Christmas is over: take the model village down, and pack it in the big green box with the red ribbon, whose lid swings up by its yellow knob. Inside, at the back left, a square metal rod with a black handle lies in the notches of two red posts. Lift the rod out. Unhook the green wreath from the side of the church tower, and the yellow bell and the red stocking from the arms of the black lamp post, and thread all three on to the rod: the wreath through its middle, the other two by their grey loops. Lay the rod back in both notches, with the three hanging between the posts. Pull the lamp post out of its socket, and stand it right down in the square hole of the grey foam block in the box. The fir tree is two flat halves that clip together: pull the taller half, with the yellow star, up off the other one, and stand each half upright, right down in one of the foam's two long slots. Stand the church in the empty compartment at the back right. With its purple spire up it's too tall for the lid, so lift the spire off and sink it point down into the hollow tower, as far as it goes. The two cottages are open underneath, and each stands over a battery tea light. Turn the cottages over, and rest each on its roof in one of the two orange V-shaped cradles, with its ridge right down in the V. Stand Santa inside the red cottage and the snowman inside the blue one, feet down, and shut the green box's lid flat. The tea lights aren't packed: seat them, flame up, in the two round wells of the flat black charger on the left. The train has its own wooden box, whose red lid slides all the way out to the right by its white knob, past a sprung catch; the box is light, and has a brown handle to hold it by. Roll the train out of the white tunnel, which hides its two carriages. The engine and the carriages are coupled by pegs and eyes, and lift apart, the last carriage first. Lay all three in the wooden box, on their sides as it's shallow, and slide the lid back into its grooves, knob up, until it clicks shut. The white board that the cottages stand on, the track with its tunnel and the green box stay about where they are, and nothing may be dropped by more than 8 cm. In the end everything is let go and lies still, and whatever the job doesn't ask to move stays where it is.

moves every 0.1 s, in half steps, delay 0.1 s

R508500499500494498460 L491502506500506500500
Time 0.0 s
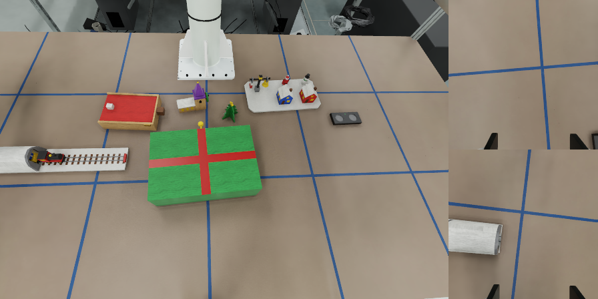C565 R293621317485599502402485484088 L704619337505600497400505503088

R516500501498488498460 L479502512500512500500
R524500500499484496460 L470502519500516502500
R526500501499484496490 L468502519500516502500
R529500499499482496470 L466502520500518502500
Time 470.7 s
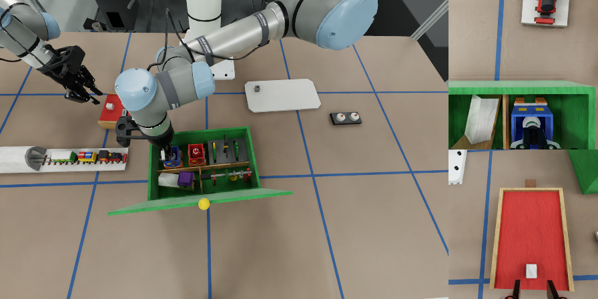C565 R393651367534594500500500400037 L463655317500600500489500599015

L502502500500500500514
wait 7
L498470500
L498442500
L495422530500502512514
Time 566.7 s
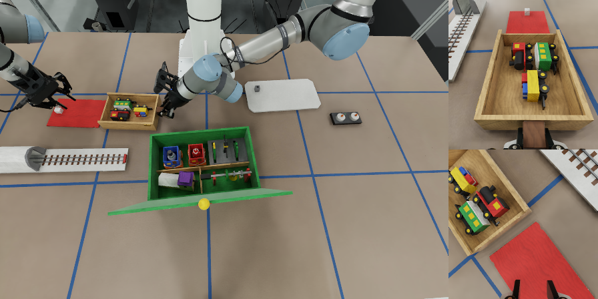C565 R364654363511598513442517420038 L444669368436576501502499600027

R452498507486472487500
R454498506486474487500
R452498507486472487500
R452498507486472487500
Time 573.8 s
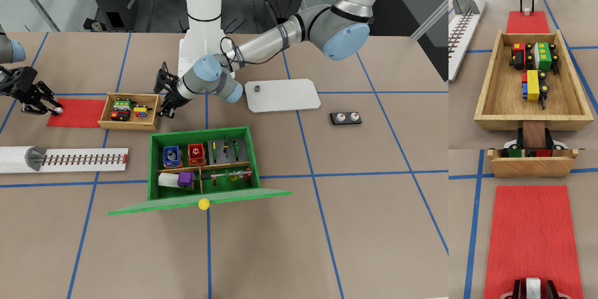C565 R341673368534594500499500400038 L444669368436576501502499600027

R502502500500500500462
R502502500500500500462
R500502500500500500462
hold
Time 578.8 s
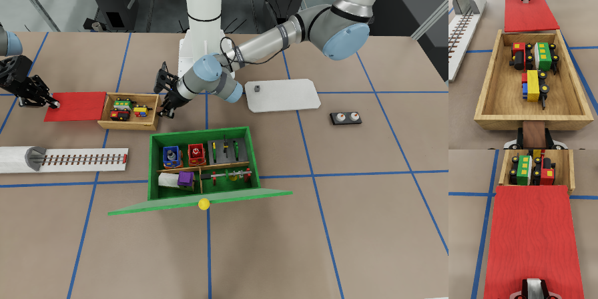C565 R347662366534594502508500400019 L444669368436576501502499600027

R500510498
R500510498
R501510496
R501510496500502498490
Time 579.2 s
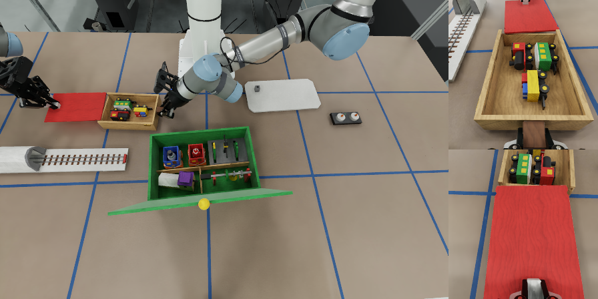C565 R347663366534594502508500400019 L444669368436576501502499600027

R501510496
R500508498
R500506498
R501504496
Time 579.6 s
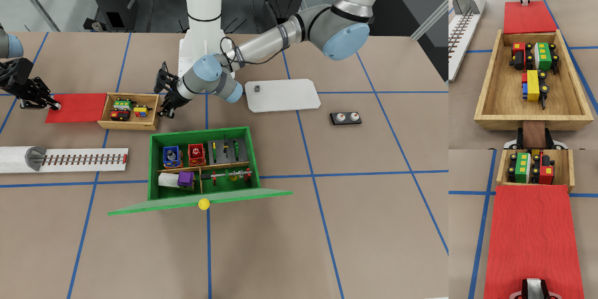C565 R347663365534594502507500400019 L444669368436576501502499600027

R501502494
R501502494
R501500492
R499500492
R500500490
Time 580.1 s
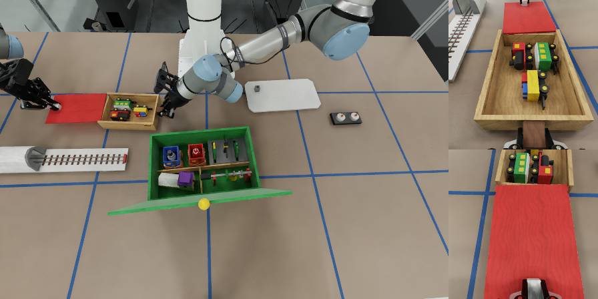C565 R347664365535594502507500400019 L444669368436576501502499600027

R501502494
R500502498
R502502500500502500490
R504502503500504500490
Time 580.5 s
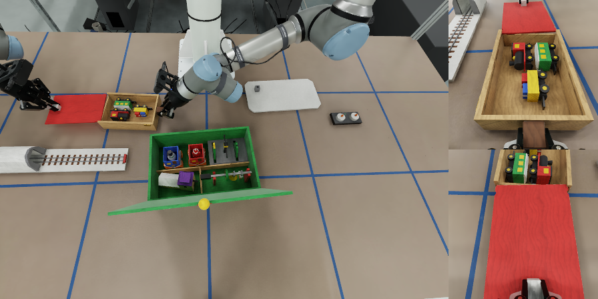C565 R347663364535594502507500400019 L444669368436576501502499600027

R504502503
R503500505
R503500507500504500490
R505500507
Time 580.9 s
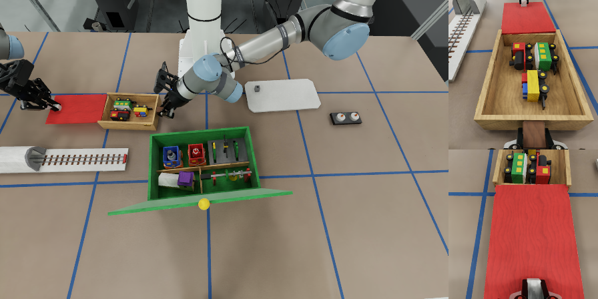C565 R348664365534594502505500400019 L444669368436576501502499600027

R505500507500504500490
R505500507
R505500507500504500490
R505500507500506500490
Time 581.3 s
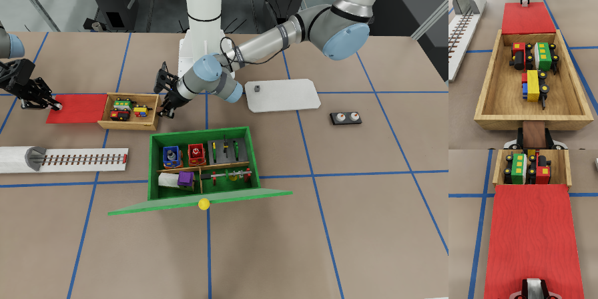C565 R348664366534594501504500400019 L444669368436576501502499600027

R505500507
R505500507
R503500507500504500490
R505500507
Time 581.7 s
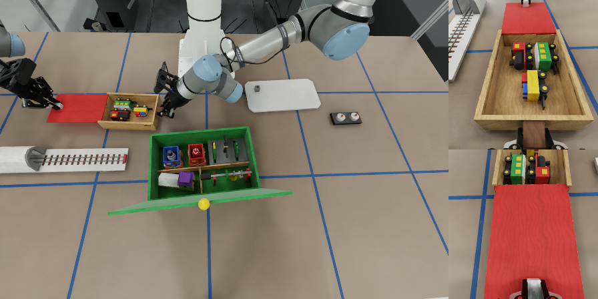C565 R349664366534594500502500400019 L444669368436576501502499600027

R505500507500504500490
R505500505
R507500505500504500490
R505500505
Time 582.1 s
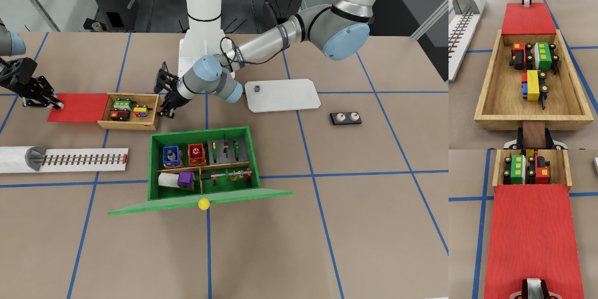C565 R349664367534594500500500400019 L444669368436576501502499600027

R508500503
R508500503
R508500501
R508498501
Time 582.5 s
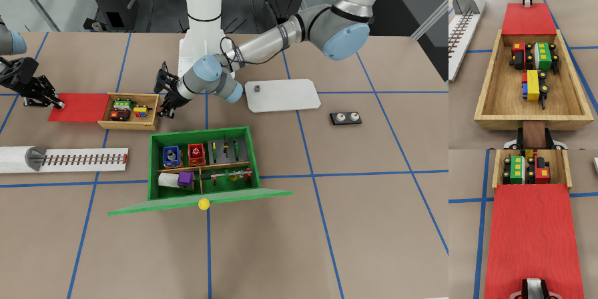C565 R350664367534594500499500400019 L444669368436576501502499600027

R508498501
R508498499
R508500499
R508500501
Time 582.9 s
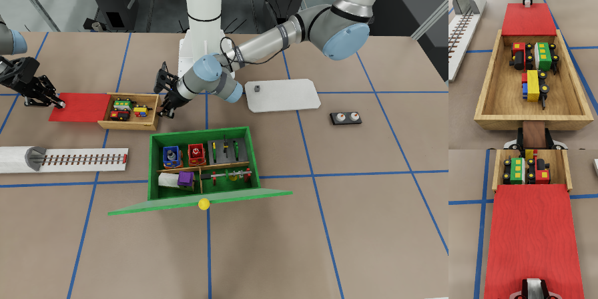C565 R351663367534594500499500400019 L444669368436576501502499600027

R508500499
R510500500
R510500500
R510500500
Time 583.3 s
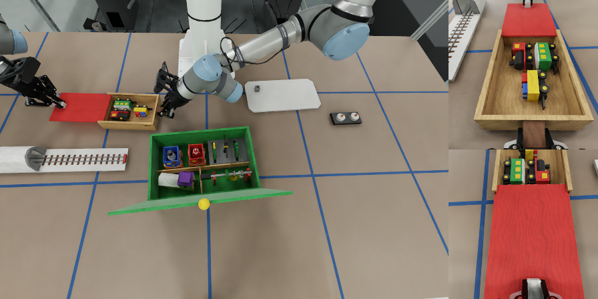C565 R351663368534594500499500400019 L444669368436576501502499600027

R510500500
R510498500
R512498500
R510498500
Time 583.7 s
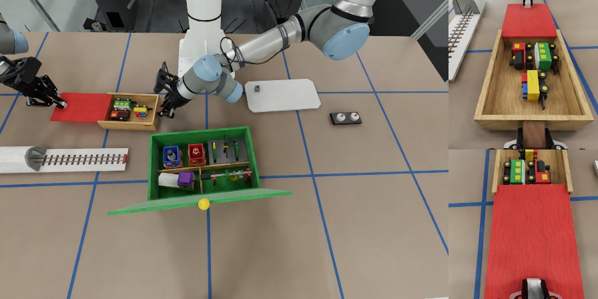C565 R352663368534594500499500400019 L444669368436576501502499600027

R508500499
R506500499
R504500499
R504500499
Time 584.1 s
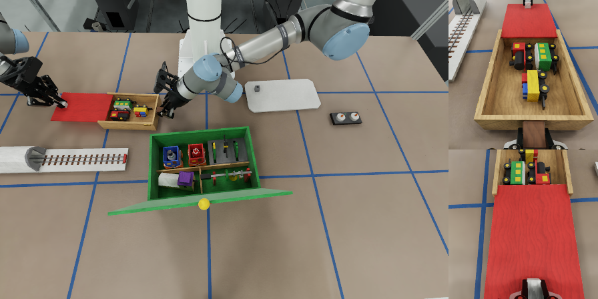C565 R353663368534594500499500400019 L444669368436576501502499600027

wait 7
R510500500
R522500500
R535500500
R543500500
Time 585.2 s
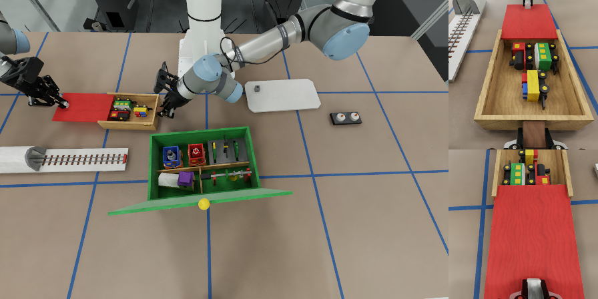C565 R355663368534594500499500400019 L444669368436576501502499600027

R539500499
R541500499
R541500499
R545500500
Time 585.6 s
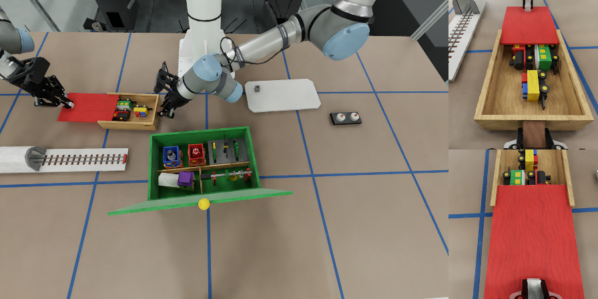C565 R360663367534594500499500400019 L444669368436576501502499600027

R547502500
R549502501
R543500500
R543500500
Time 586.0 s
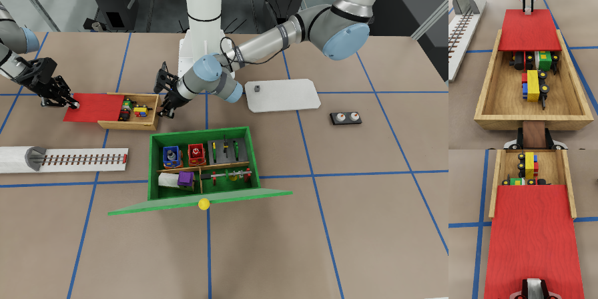C565 R366663367534594500499500400019 L444669368436576501502499600027

R543500500
R545500500
R547500500
R549500501
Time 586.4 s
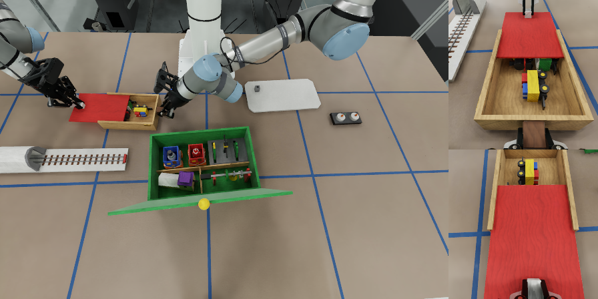C565 R371663367534594500499500400019 L444669368436576501502499600027

R543500500
R543500500
R543500500
R545500500
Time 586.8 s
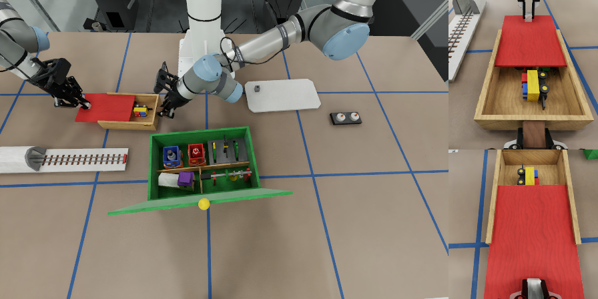C565 R376663367534594500499500400019 L444669368436576501502499600027

R547500498
R549500499
R543500500
R543500500
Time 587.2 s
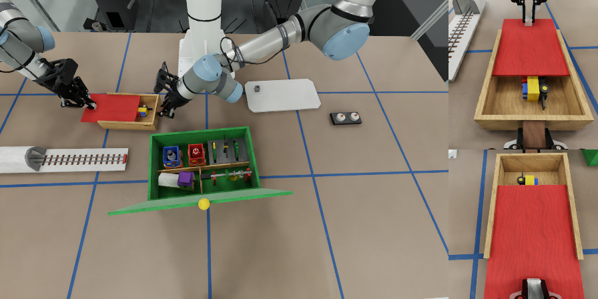C565 R382663367534594500499500400019 L444669368436576501502499600027

R540500501
R538500501
R536500501
R533502500
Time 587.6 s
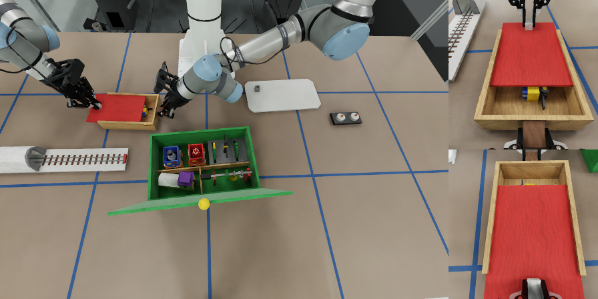C565 R387663367534594500499500400019 L444669368436576501502499600027

R531502500
R529500499
R522500500
R520500500
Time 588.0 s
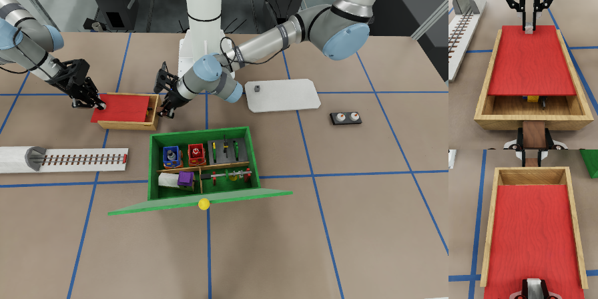C565 R390663367534594499499500400019 L444669368436576501502499600027

R518500501
R516502501
R516502501
R514502501
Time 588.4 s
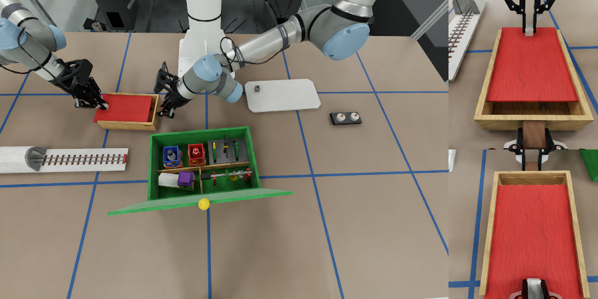C565 R393663367534594500499500400019 L444669368436576501502499600027

R512502500
R512502500
R510500500
R510500500
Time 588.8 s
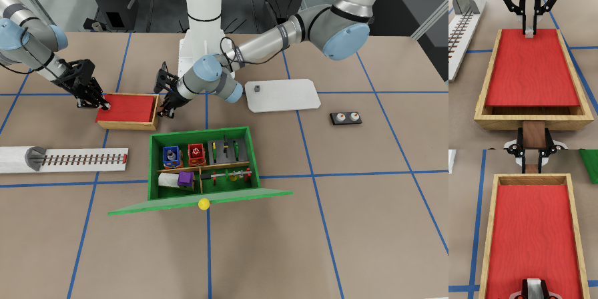C565 R394663367534594499499500400019 L444669368436576501502499600027

R510500500
R510500500
R508502501
R506502501
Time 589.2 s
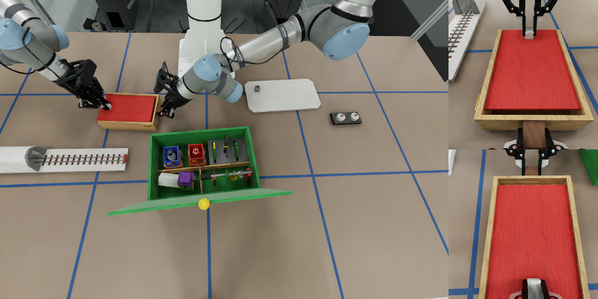C565 R395663367534594500499500400019 L444669368436576501502499600027

R506502501
R506500501
R508500499
R508500499
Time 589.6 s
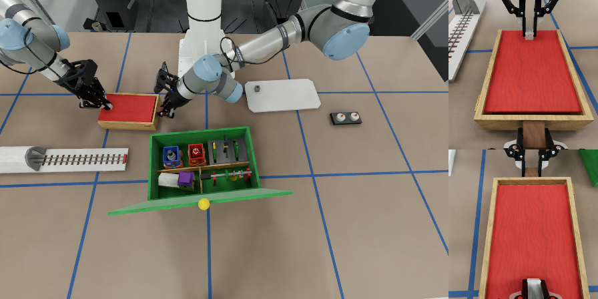C565 R396663367534594499499500400019 L444669368436576501502499600027

R508500499
R508502499
R508500501
R506502501
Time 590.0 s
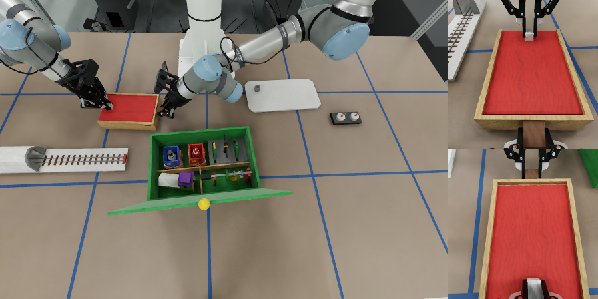C565 R397663367534594500499500400019 L444669368436576501502499600027

hold
hold
hold
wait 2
R498500500500500500519 L500500500500500500517
